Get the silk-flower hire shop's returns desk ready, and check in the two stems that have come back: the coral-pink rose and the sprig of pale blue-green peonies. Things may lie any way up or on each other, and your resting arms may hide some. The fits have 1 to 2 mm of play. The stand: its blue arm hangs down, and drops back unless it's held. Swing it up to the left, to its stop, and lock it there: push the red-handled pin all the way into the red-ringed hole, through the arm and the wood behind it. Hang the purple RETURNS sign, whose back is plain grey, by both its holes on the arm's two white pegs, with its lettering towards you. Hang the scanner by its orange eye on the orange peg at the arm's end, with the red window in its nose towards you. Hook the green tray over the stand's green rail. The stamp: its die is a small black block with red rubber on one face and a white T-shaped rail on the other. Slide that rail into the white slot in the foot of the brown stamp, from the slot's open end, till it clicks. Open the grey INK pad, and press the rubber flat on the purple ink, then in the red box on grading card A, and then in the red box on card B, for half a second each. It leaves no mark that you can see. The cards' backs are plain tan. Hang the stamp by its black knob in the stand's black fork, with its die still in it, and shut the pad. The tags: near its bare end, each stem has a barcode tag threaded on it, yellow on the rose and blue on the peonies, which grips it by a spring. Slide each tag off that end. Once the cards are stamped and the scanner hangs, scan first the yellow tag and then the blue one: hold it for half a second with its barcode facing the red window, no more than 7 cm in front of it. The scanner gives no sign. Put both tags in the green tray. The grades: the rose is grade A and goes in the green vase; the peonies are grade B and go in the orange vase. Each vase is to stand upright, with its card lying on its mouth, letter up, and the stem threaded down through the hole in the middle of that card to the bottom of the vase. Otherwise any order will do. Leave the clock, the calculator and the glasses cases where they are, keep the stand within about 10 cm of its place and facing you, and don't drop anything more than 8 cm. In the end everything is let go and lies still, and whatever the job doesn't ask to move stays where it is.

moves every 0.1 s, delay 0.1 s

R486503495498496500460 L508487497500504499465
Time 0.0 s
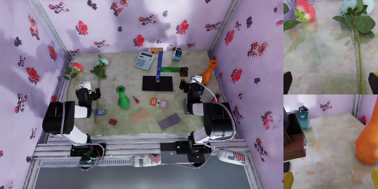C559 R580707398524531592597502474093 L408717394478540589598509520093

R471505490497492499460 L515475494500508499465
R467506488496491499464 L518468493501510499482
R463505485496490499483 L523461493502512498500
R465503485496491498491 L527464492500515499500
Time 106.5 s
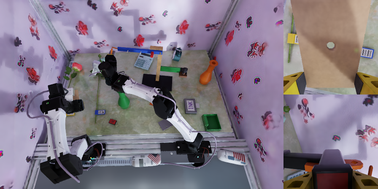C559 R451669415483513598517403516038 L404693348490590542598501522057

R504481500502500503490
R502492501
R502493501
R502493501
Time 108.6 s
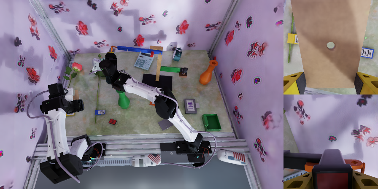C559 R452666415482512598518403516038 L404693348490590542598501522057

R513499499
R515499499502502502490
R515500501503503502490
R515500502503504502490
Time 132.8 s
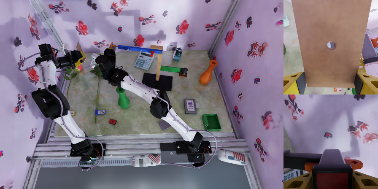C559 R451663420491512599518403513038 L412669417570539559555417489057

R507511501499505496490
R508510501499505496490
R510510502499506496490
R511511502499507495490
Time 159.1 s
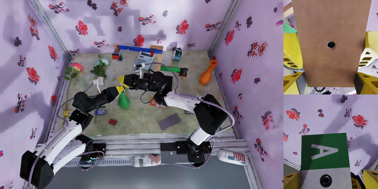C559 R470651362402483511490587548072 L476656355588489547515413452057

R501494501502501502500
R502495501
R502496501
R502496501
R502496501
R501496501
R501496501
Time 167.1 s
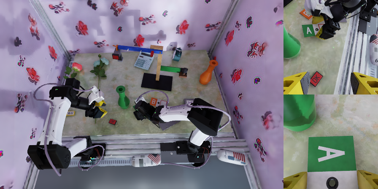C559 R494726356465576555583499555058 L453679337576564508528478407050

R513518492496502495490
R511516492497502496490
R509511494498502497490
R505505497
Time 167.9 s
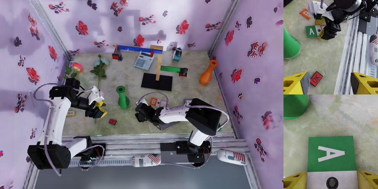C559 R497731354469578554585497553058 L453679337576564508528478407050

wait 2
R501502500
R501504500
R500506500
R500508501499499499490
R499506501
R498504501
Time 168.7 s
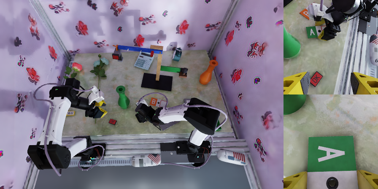C559 R498733353470580553584496553058 L453679337576564508528478407050

R498502501
R498502501
R499502501500499501524
R499502501500499501524
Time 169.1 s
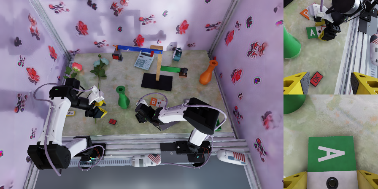C559 R498733354470579553584496553064 L453679338576564508528479406050

R499502501500499501516
R499502500
R499502499
R500502498
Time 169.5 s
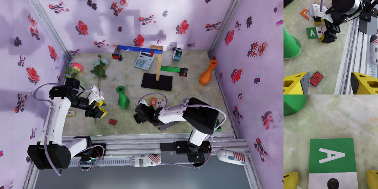C559 R497733354469579554585497553080 L453679338576564508528479406050

R500502498
R500502498
R500502498
R501502498
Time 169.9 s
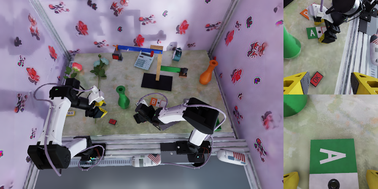C559 R497733354469578554584497554080 L453679338576564508528479406050

R501502498
R501502498
R501502499
R502502499
R502501499
R502501499
R502501499
R502501499
R502501499
R502501499
R502501499
R502501499
R502501499
R502501499
R502501499
hold
R502497498
R502492497
R505481493
R509470490
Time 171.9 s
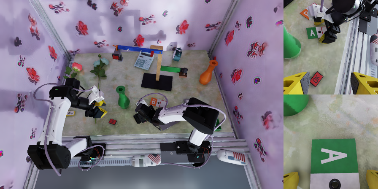C559 R498733353469579552584497554080 L453679338576564508528479406050

R519462493498503503460
R523456497497504507460
R530461502494505509475
R536469506492506510495
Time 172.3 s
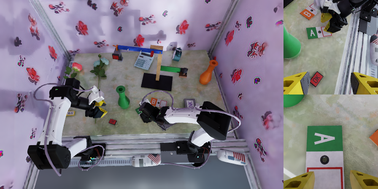C559 R507724350470582548585500553039 L453679338576564508528479406050

R535477506492505509500
R533479504492503510500
R531477505492502511500
R531475506492502511500
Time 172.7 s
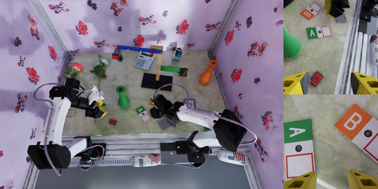C559 R522721353470586541589510544037 L453679338576564508528479406050

R531477505492501511500
R531479504492500512500
R530478506494500512500
R529478508495499513500
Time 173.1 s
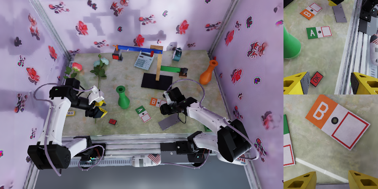C559 R537720354468589531592522533037 L453679338576564508528479406050

R528477510496498513500
R528476514497498513500
R515479513500496510500
R517483512500496509500
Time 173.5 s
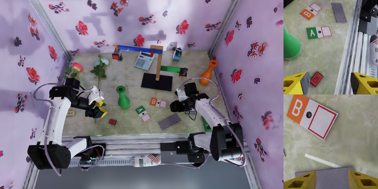C559 R550719356461589524591533524037 L453679338576564508528479406050

R522484512499497509500
R534484516497501510500
R524484515500499507500
R522485513500498507500
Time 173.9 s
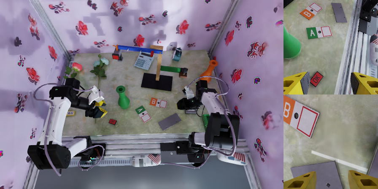C559 R561719357455588518589542517037 L453679338576564508528479406050

R526487511498498508500
R537488514496501509500
R527489512498500506500
R524490510498499506500
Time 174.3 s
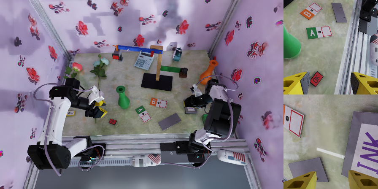C559 R572719360450586513586549511037 L453679338576564508528479406050

R526492509496500507500
R535495511495503507500
R526494509497502505500
R520494507498500504500
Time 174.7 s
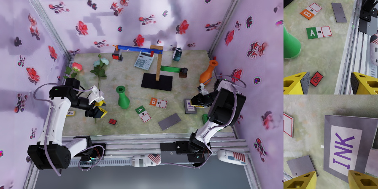C559 R581721361445583509584555505037 L453679338576564508528479406050

R518494506497500504500
R521496507496501504500
R520497506496502503500
R516496504497501502500
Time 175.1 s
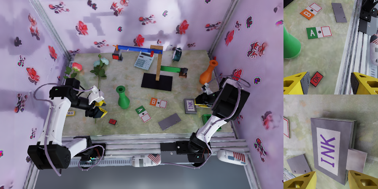C559 R586722363442581506581558502037 L453679338576564508528479406050

R513495504497500502500
R512494503
R512495503497501501500
R511495502497501501500
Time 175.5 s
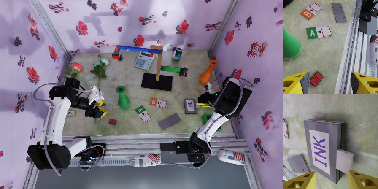C559 R589722364440580505580560501037 L453679338576564508528479406050

R512496502497501500500
R511496502497500500500
R509495502
R507494501
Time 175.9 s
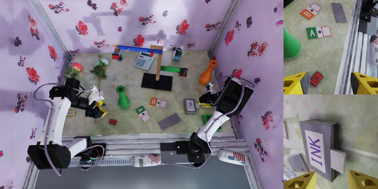C559 R591723364439579504579561499037 L453679338576564508528479406050

R505493501
R505493501
R505493501
R505494501
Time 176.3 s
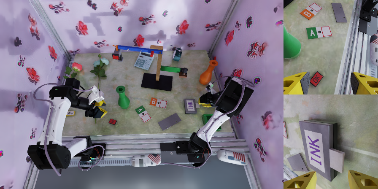C559 R592723364439579503579561499037 L453679338576564508528479406050

R503495501
R501497500
R500499499
hold
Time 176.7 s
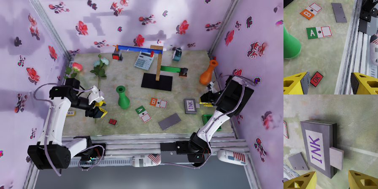C559 R593721364439579503579561499037 L453679338576564508528479406050

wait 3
R498503501
R496506501
R492512501
R490516501
R489519501
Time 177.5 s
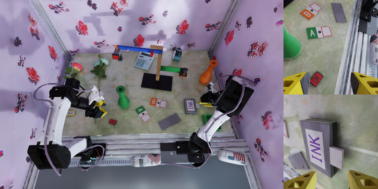C559 R592723363439579502579561498037 L453679338576564508528479406050

R489518503
R491516505
R491515505
R492513505
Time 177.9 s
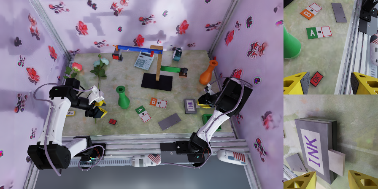C559 R590726363439579501579561498037 L453679338576564508528479406050

R492513504
R492512504
R492511504
R492510505
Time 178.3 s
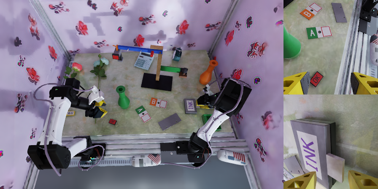C559 R589728363440580501580560498037 L453679338576564508528479406050

R493509505
R494508504
R494507504
R494506503
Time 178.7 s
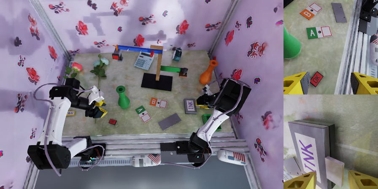C559 R588728363440580501580560498037 L453679338576564508528479406050

R494506503
R494506503
R495504504
R497502504
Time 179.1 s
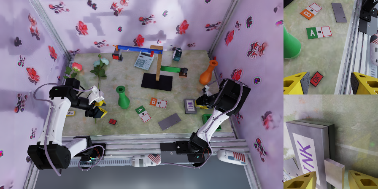C559 R587730363440580501580560498037 L453679338576564508528479406050

R498500503
hold
hold
hold
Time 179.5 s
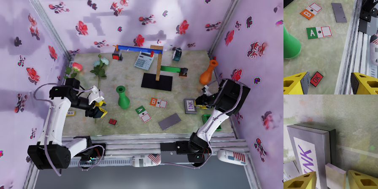C559 R587730364439579503579561498037 L453679338576564508528479406050

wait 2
R500498499
R500496499500500498500
R499492499500500496500
R499488500500500494500
R500484500501500492500
R503480501501500490500
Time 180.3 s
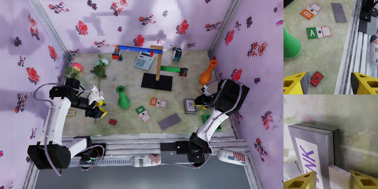C559 R585729364440580502580560497037 L453679338576564508528479406050

R502479500501500489500
R501480499500500488500
R500480498500500488500
R499480497500500488500
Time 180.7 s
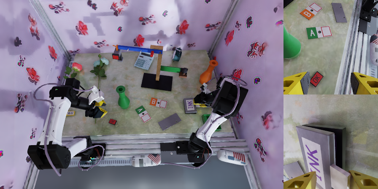C559 R585725365447585503585553498037 L453679338576564508528479406050

R499481496499500488500
R498482496499500489500
R497482495499501489500
R496481495499501488500
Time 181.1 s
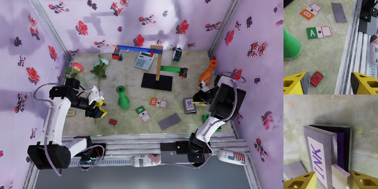C559 R583721366454589503589546499037 L453679338576564508528479406050

R494481494498501487500
R494481494498501487500
R493482494498502487500
R493482494498502486500
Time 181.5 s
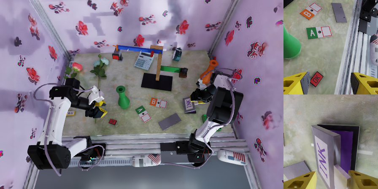C559 R579717366463593502593537500037 L453679338576564508528479406050

R492483494499502486500
R492483495499503485500
R493484495499503485500
R493486495499503484500
